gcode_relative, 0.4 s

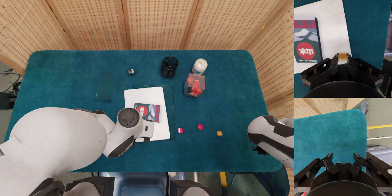R 281 -504 106, 0 0 -100, -100 9 0, 74. L 292 43 26, 0 1 -100, -100 8 0, 27. Camera 159 -22 860, 37 1 -93, 4 -100 0

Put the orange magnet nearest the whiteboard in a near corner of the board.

T1 G91 G1 X0.0 Y0.0 Z0.0 A0.0 B0.0 C0.0 S74.3
T2 G91 G1 X-0.2 Y0.1 Z-0.1 A0.0 B0.0 C0.0 S0.2
